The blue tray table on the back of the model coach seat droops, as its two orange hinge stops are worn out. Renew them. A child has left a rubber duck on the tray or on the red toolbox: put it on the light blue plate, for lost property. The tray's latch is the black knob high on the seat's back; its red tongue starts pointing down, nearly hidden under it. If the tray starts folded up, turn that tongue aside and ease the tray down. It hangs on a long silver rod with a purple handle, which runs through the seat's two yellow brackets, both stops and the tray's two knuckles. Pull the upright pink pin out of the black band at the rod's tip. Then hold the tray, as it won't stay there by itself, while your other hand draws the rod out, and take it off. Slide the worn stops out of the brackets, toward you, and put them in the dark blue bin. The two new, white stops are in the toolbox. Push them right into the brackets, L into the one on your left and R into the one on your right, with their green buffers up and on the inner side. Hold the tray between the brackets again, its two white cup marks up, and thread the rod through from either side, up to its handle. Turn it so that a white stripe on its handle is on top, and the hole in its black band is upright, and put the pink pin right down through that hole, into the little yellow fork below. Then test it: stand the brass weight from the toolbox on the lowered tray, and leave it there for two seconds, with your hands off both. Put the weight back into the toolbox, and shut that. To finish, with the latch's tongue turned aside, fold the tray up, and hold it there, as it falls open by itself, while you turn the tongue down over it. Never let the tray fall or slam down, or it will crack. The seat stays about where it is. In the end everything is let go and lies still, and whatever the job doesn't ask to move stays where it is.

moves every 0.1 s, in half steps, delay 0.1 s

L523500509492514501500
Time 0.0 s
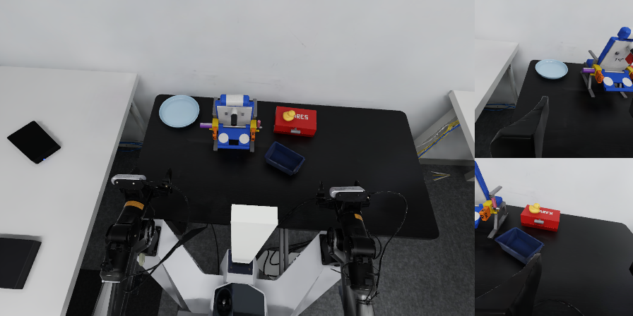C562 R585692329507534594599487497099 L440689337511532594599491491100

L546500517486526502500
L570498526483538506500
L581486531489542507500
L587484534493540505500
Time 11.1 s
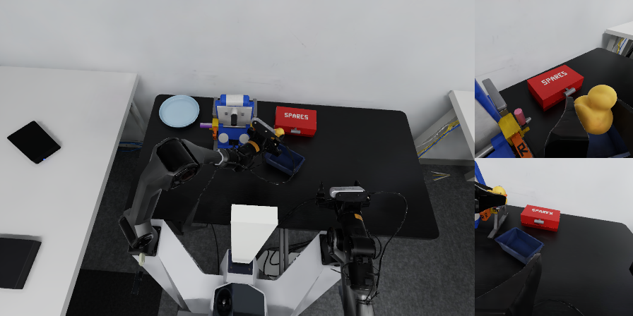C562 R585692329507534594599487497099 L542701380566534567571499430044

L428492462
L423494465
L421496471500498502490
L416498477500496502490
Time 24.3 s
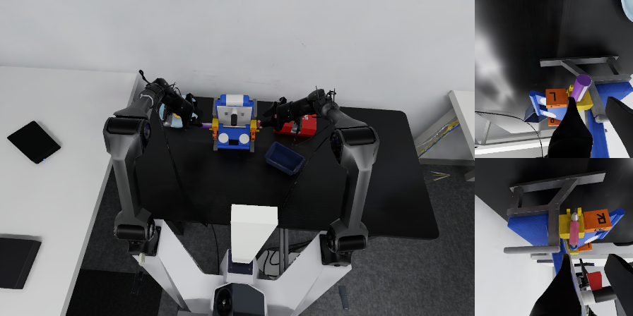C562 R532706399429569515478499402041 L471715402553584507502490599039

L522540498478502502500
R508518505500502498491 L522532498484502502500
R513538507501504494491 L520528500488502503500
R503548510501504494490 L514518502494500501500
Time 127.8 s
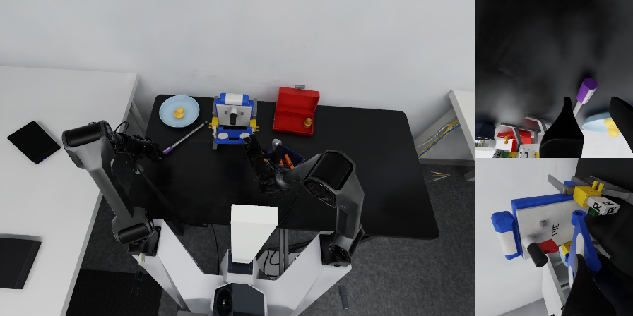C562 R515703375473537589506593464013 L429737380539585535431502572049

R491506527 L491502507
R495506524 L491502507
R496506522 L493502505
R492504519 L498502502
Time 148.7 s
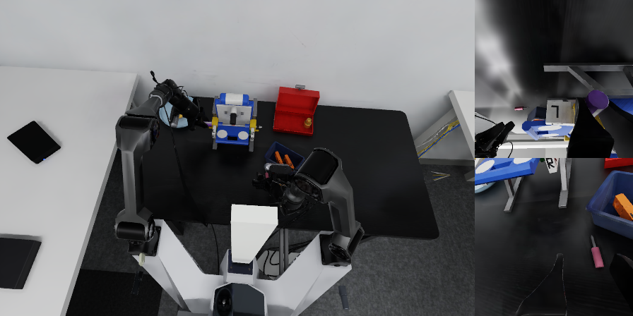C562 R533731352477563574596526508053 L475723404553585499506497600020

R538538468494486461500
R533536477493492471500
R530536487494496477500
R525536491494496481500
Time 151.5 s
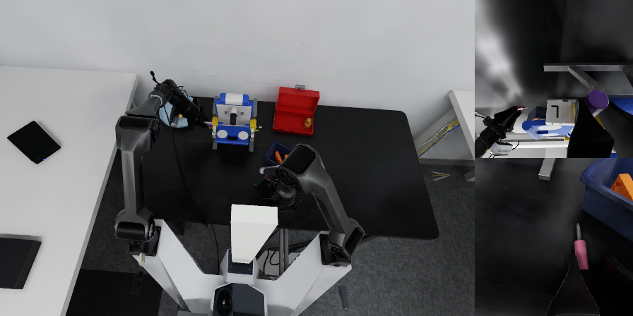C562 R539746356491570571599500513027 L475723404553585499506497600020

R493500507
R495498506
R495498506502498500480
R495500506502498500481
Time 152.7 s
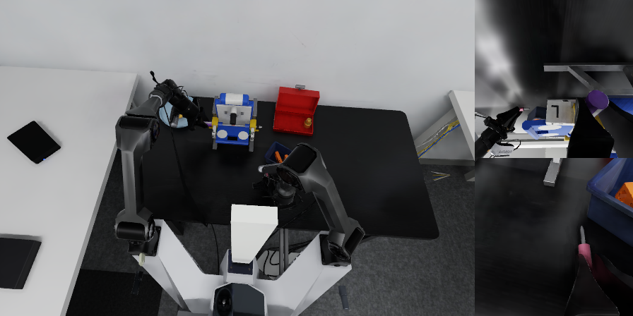C562 R537744357488569571599501515011 L475723404553585499506497600020

R507466493
R509482493498504500490
R509492493
R509494493498502500504
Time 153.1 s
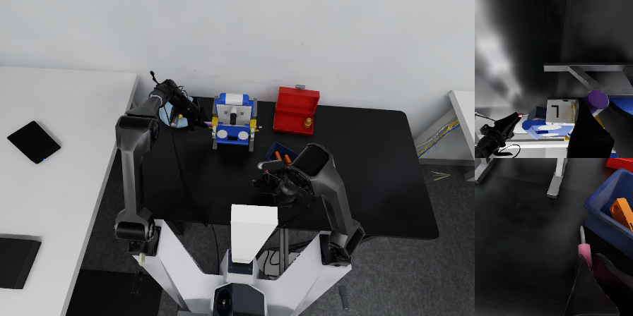C562 R536739358488569571599501516011 L475723404553585499506497600020

R507494493
R507496493498502500490
R505498494
R502498496500502500504
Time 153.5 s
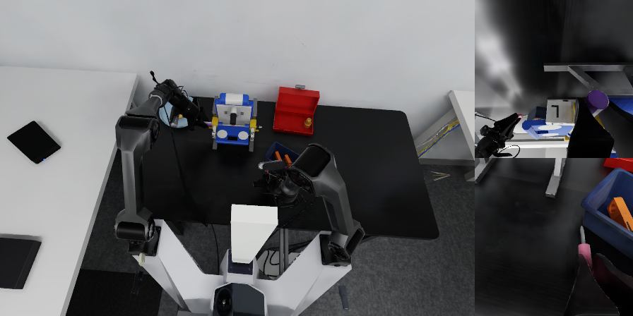C562 R537739357489570571599501515011 L475723404553585499506497600020

hold
R500500500500500500490
hold
R498500500500500500504
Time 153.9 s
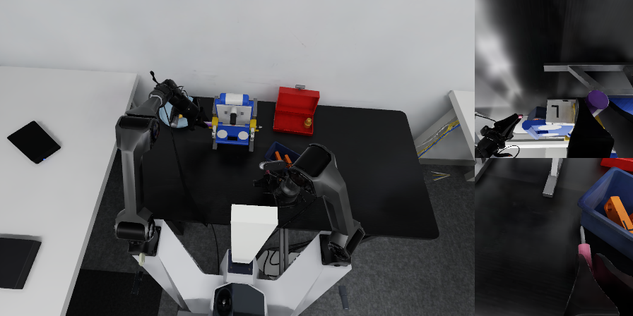C562 R538739357490570571599501514011 L475723404553585499506497600020

R495476493496508514500
R493452487493516527490
R494440485490524537490
R496440485487528541504
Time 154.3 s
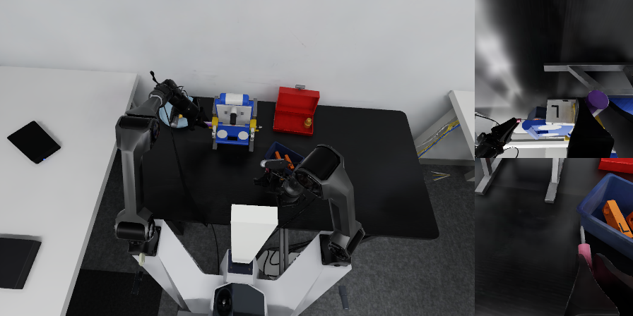C562 R537734356487570570599509510011 L475723404553585499506497600020

R497448490485528541500
R493450493485528541490
R494454499485530541490
R496456504485530541504
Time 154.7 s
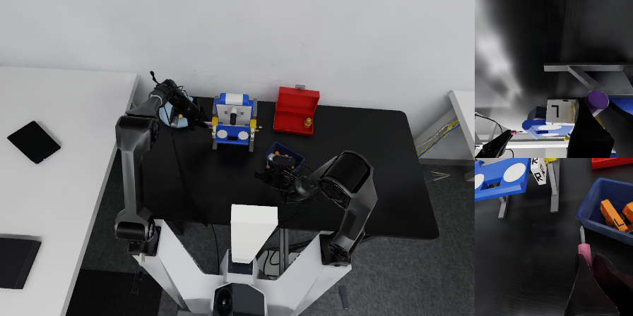C562 R535724354481571568595531494011 L475723404553585499506497600020

R495458508486532539500
R493460513486532539490
R490462519484530538490
R489462523484532538504
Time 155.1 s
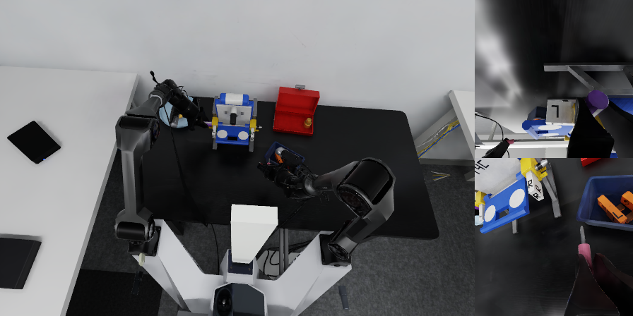C562 R535718354478572565584548475011 L475723404553585499506497600020

R489464527484532538500
R489464529484530538490
R490468533482532538490
R490470533482530536504
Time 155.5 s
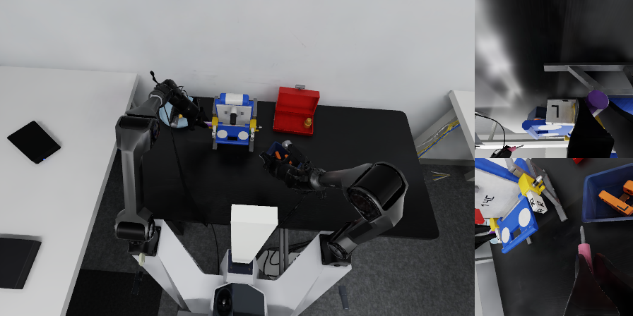C562 R534712358474574563567560456011 L475723404553585499506497600020

R488472537480530534500
R490474539478530536490
R490474539478532536490
R490474537478530536504
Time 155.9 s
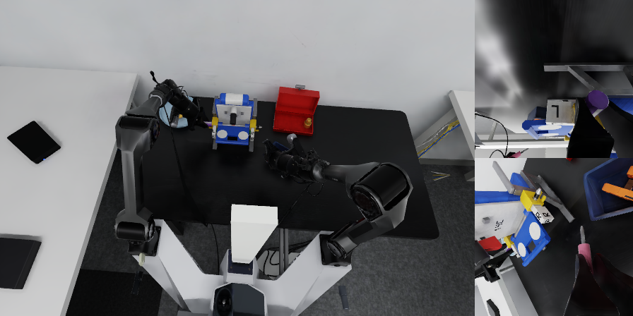C562 R532709363470575559546565440011 L475723404553585499506497600020

R490470535478528536500
R490468533478528536490
R489468531476528536490
R488470533474528535504
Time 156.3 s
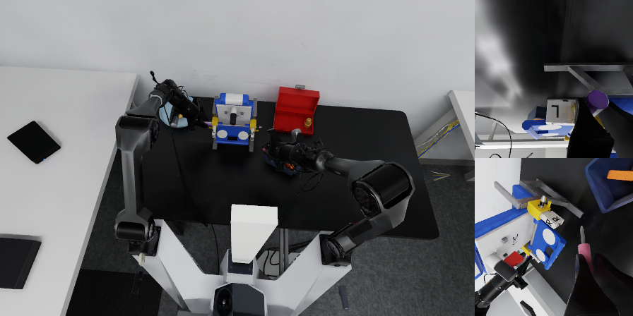C562 R531704368465575555522564426011 L475723404553585499506497600020

R490472535474526533500
R492476537474524531490
R491484541472524531490
R491486545470526533504
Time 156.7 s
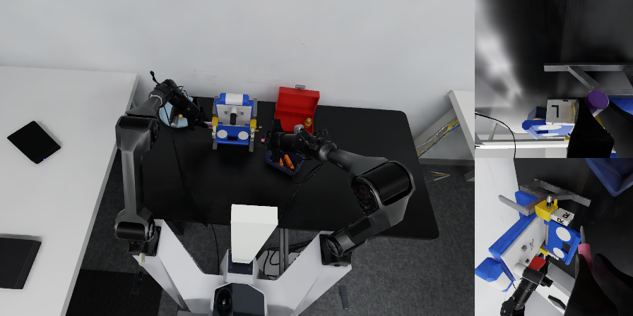C562 R530699373458575551499556417011 L475723404553585499506497600020

R493490549468526533500
R492492553468524533490
R491498559466524533490
R491500561466524533504
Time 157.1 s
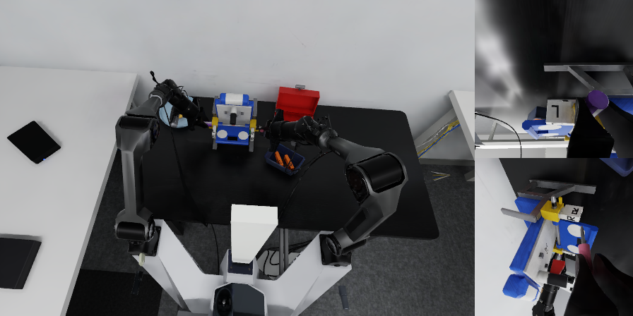C562 R529697381452575545479540411011 L475723404553585499506497600020

R493506568466524535500
R494510572464522534490
R494514572468518531490
R495516564473514525504
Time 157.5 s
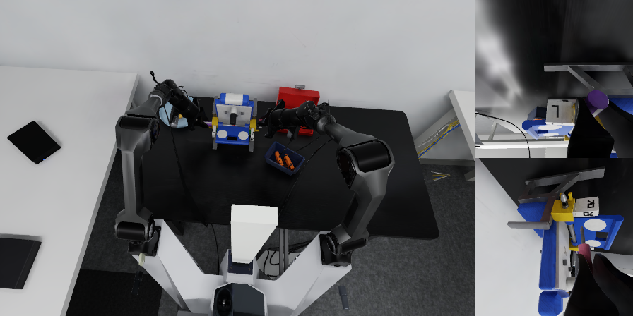C562 R528698392445574539462519410011 L475723404553585499506497600020

R494516552478512520500
R495514542482510516490
R497518528487508513490
R500520516491504507504
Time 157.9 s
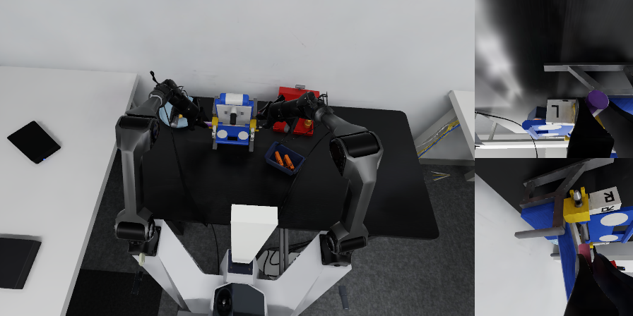C562 R527700400440572535455506411011 L475723404553585499506497600020

R501522510495502506500
R501520510498502504490
R501520510
R503522508498502502504
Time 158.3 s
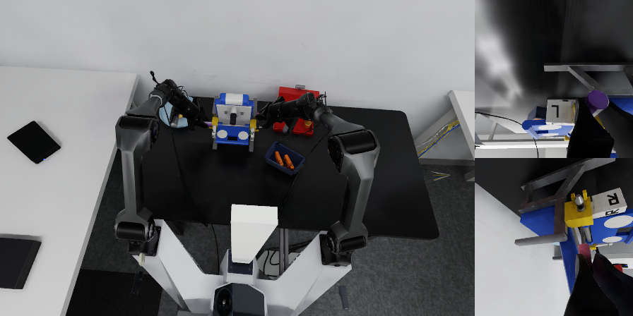C562 R527703401438571534454502411011 L475723404553585499506497600020

R505522509
R505518509498502500490
R505514507
R505510507498502500504
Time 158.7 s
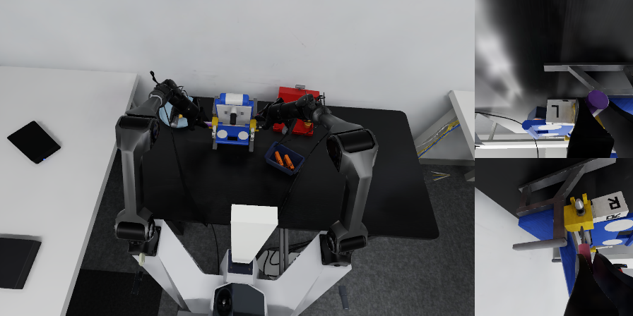C562 R526705401438571533454501411011 L475723404553585499506497600020

R505508507
R505508507500502500490
R505508509
R505504507500502500504
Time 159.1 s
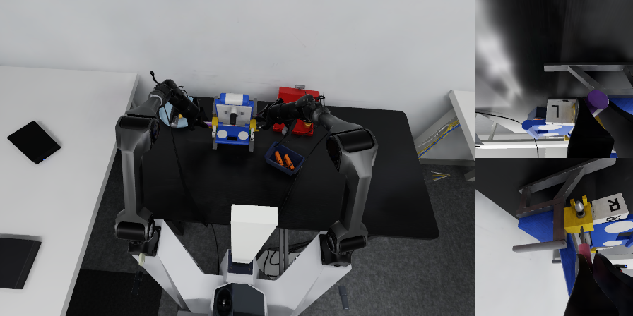C562 R526706401438571533454501411011 L475723404553585499506497600020

R503502506
R502498504500502502490
R500496504
R498496502500500500504
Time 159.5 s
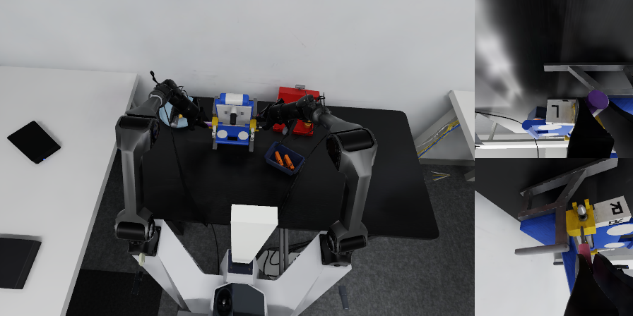C562 R527706402438571533453501412011 L475723404553585499506497600020

hold
R500500500500500500490
hold
R500502498500500500504
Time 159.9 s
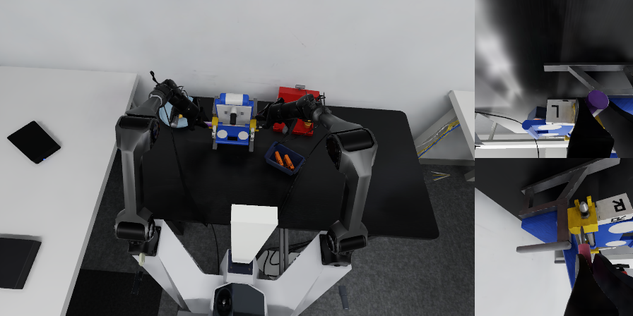C562 R527706403438571534453501412011 L475723404553585499506497600020

hold
R500502498500500500490
hold
R500502498500500500504
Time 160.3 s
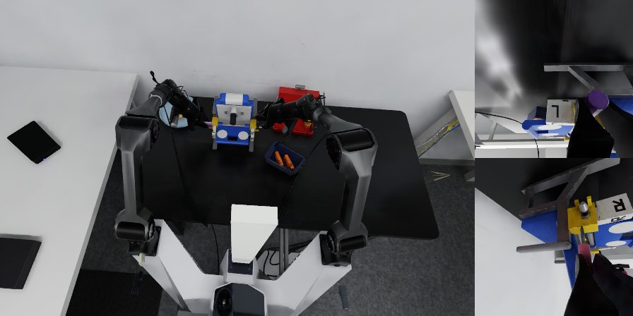C562 R527706403438571534453501412011 L475723404553585499506497600020

R501506494
R501510490500500500490
R501510490
R499510494500500500504
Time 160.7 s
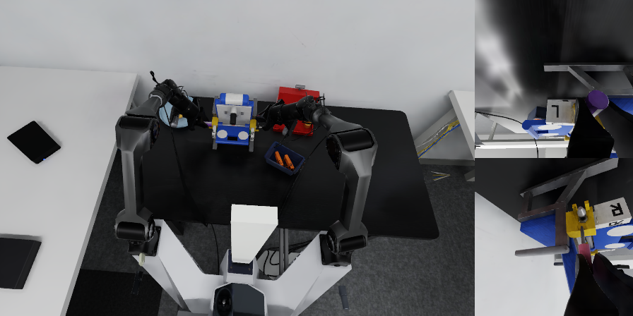C562 R527707402438571533453500412011 L475723404553585499506497600020

R498508498
R498508498502498500490
R498508498
R496506498500498500504
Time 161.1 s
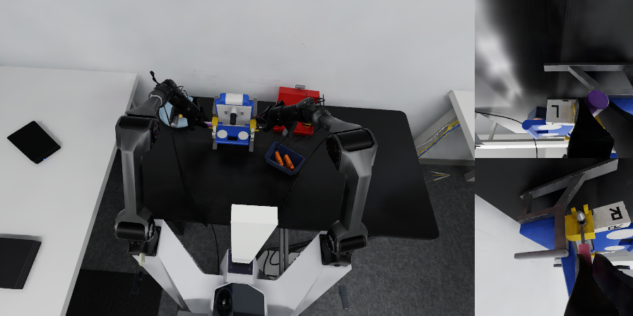C562 R527708401438571534453501412011 L475723404553585499506497600020

R498504498
R498502498500500500490
hold
R498502498500500500504
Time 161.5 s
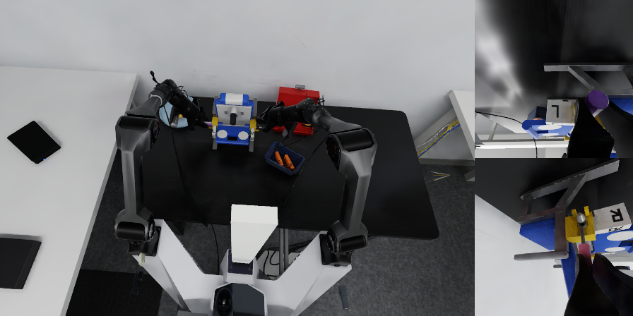C562 R527709401438571534453501412011 L475723404553585499506497600020

hold
R498500498500498500490
R498502498
R496502498500500500504
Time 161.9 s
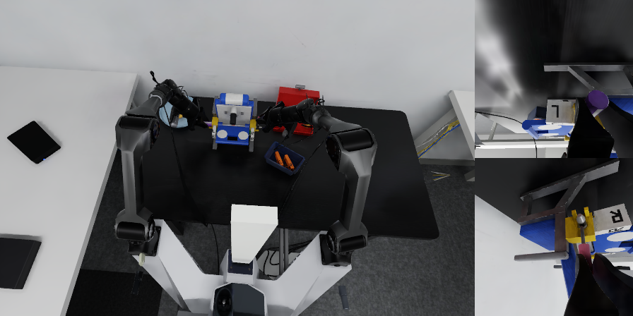C562 R528709401438571534453501412011 L475723404553585499506497600020

R496504498
R498508500500500500490
R500510502
R500512500500500500504
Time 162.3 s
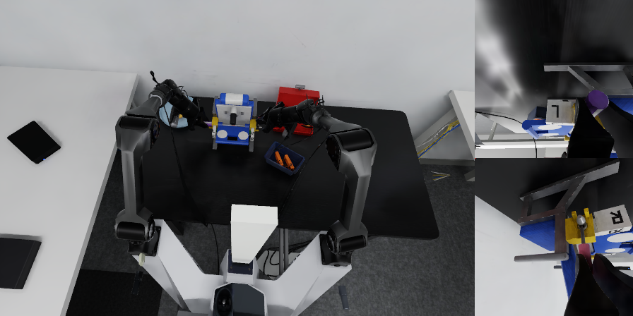C562 R528710401438571534452501412011 L475723404553585499506497600020

R500510500
R500506500500500500490
hold
R500502500500500500504
